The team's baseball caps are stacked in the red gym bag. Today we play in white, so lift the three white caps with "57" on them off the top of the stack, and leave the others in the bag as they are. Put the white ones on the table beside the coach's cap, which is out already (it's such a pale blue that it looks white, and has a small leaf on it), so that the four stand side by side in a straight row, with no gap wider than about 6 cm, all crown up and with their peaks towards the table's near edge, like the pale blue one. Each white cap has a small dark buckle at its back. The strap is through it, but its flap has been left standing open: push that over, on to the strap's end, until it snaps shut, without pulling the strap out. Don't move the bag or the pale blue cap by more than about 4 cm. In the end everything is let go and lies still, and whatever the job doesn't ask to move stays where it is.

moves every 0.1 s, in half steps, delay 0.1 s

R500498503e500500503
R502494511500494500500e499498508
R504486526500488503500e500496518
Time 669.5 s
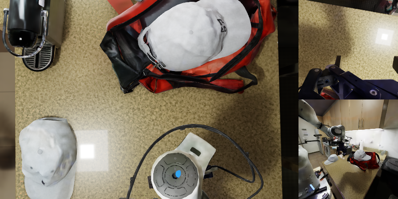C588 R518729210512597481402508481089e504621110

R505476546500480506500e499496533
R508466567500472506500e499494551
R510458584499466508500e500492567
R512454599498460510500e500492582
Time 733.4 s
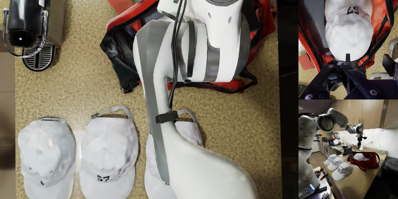C588 R524723296500600500533500406060e518642178

R500498494
R500498494
R500498494
R503524503
R504552510
R506576519
R506594532
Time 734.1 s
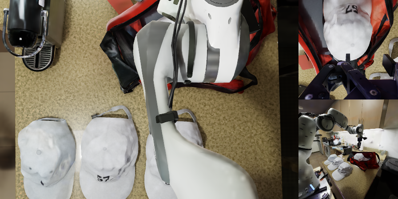C588 R523725295500600499533499406060e518642178

R504604539
R504606541
R506606537
R506604534505500496500
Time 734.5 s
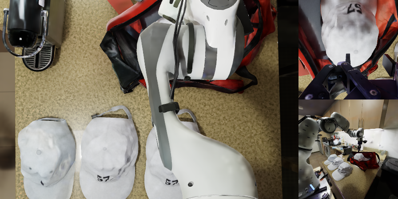C588 R523737297498600498533499405060e519646181

R508590527506500495500
R507580523505500493500
R507558520505500493500
R506540519505500493500
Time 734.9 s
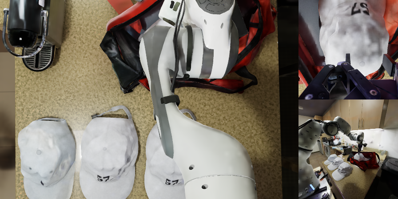C588 R524750299497600498533499405060e520650185

R506524519505500493488
R506518519505500493488
R507514518505500493489
R507514518505500493500
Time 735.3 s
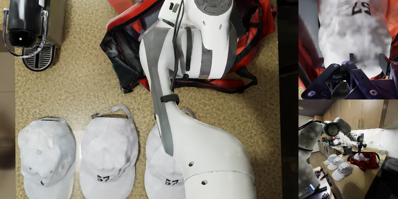C588 R524752299497600498533499406048e521651186

R507514518505500493500
R507514518505500493500
R505516515503502495500
R501514510
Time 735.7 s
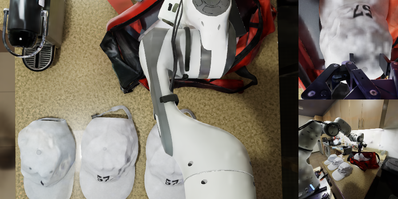C588 R524752300499600499533500406048e521651186

R501508507
R501502504
R501496504500500500460
R501494504501500502460
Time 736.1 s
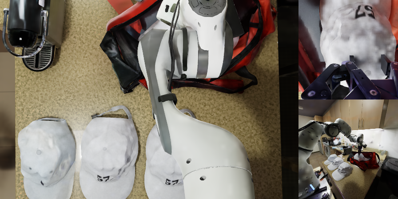C588 R524754301501600500533500405047e521652187

R501494504501500502460
R501496502500500500471
R500498500500500500482
R500498500498500501483
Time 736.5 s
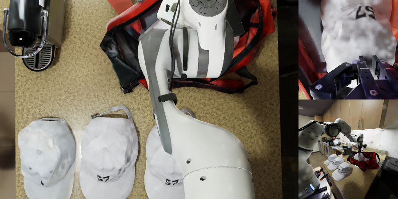C588 R524754301501600500532500405018e521652187

R500498500498500501483
hold
hold
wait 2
R499492496
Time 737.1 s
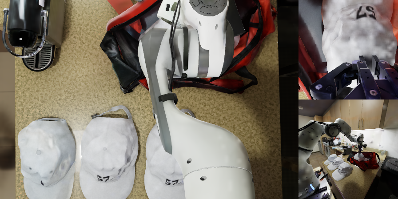C588 R525753302501600501532500405017e521652187

R499482496
R499456496
R496434495
R493404495
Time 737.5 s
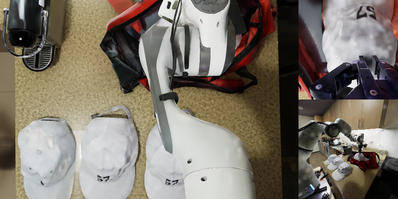C588 R525751302501600500532499405017e520652187

R491378492
R486362491
R485356489
R485358489
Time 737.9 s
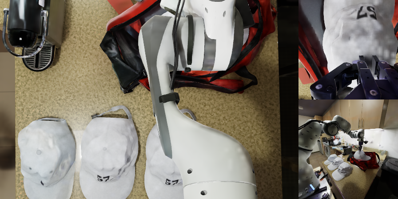C588 R526736302502600499531499405017e519650185

R485362492
R486366493
R486370496501496504490
R487408498501496504490
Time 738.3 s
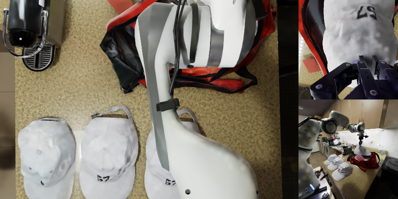C588 R526716301502600499531498405017e517647183

R486446499502496506490
R487480501502496506490
R489498499501496504490
R489500496
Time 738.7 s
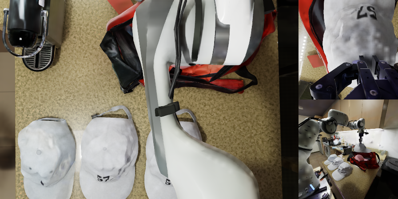C588 R526706302502600500531499405017e517646183

R489500496
R492500497
R495500497
R497500497
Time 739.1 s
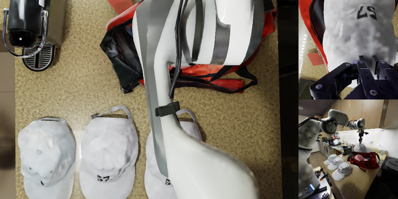C588 R525706302501600500532500405017e517646183

hold
hold
hold
hold
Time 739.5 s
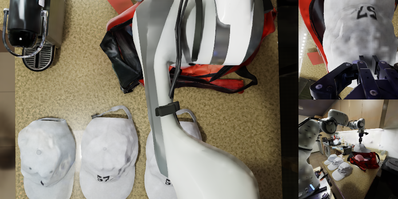C588 R524707301500600500533500405017e517646182

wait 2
R513502473500514500490
R529506448500528500490
R542512424500542500490
R552512407502550499490
R552512399500552497490
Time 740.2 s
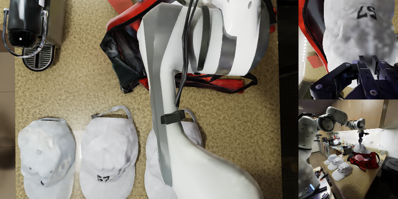C588 R527708297499600500521500402017e517641177

R550512396500552497490
R545512397500552497490
R544514401500552497490
R544514404500552497490
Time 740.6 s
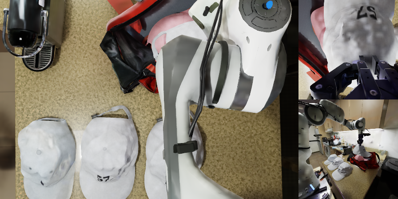C588 R535710283499600500497500400017e516632165

R542512408502552499490
R542510411502552499490
R542508411502552499490
R541508414502550499490
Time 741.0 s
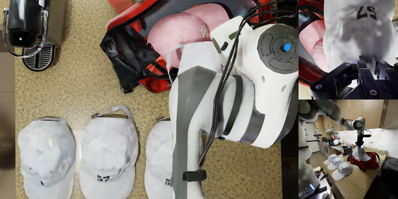C588 R542713269500600499471499404017e514627155

R541506414503550497490
R541506416503550497490
R541506416503550497490
R540508418504550499490
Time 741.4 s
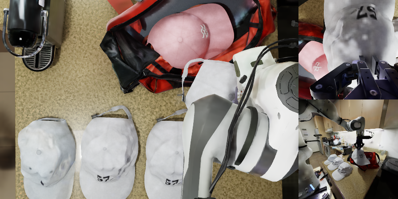C588 R549716256500600498449498414017e511623146

R540508421504550499490
R539514423503550497490
R539518426503550497490
R537526430503550497490
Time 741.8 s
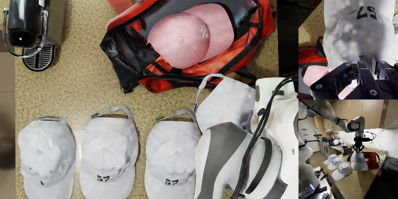C588 R556719242499600498429498430017e508621138

R536534434504550499490
R533542440504550499490
R531548444503550497490
R527556452503550497490
